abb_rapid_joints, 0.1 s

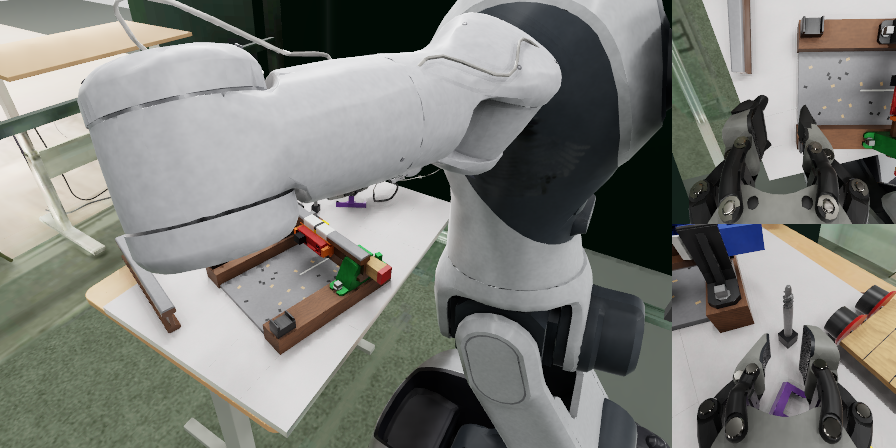R joints -44 -45 5 -60 -46 -23 -36, 461 -167 53, 54 80 -26, 83 -56 -1, 31. L joints -33 -14 50 -125 -6 29 -28, 392 287 216, 48 -13 -87, -25 -97 0, 28. Camera -114 660 698, 44 -67 -60, -83 -55 0
T_ROB_R: MoveAbsJ [-44.3,-44.7,5.4,-59.6,-45.9,-23.1,-35.6], vmax, fine, tool0;
T_ROB_R: g_MoveTo 30.7;
T_ROB_L: MoveAbsJ [-32.7,-13.9,50.4,-125.5,-5.8,29.3,-28.5], vmax, fine, tool0;
T_ROB_L: g_MoveTo 28.4;

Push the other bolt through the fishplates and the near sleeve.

T_ROB_R: MoveAbsJ [-43.6,-47.1,5.4,-57.1,-46.3,-23.6,-35.2], vmax, fine, tool0;
T_ROB_R: g_MoveTo 31.1;
T_ROB_L: g_MoveTo 28.8;
